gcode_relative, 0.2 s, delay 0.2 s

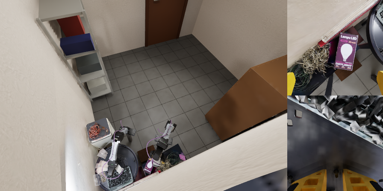R 397 -223 14, 1 0 -100, 90 -44 1, 15. L 281 172 297, 46 0 -89, -1 -100 0, 93. Camera 448 92 1635, -52 -13 -85, -24 97 0

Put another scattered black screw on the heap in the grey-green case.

T1 G91 G1 X-0.8 Y-0.6 Z0.3 A-0.1 B-0.1 C-0.1 S12.4
